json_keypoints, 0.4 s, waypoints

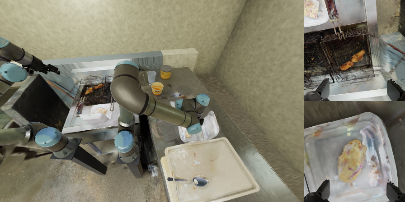R 209 -715 101, 2 -2 -100, 26 97 -1, 88. L 372 311 434, 50 1 -87, -2 100 0, 87. Camera -270 -431 898, 67 4 -74, 6 -100 0
{"right": {"points": [206.8, -713.0, 220.9, 195.1, -766.9, 101.6, 223.2, -663.1, 100.4]}, "left": {"points": [312.0, 309.8, 538.1, 370.7, 364.8, 434.2, 372.6, 257.7, 433.8]}}

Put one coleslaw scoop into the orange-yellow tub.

{"right": {"points": [187.3, -722.6, 198.4, 173.7, -775.1, 78.6, 202.5, -671.5, 78.2]}}
